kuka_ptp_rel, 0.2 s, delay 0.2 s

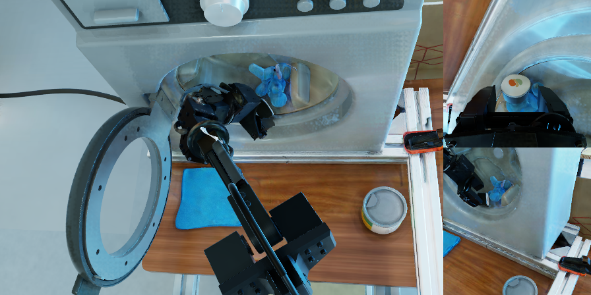R joints 34 16 15 -39 56 112, 336 126 140, 43 -34 -84, 79 58 18, 50. Camera 3 0 826, 35 23 -91, 10 -97 -21

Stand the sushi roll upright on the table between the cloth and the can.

PTP_REL {A1 -0.04, A2 0.68, A3 0.21, A4 -0.40, A5 -0.69, A6 0.66}
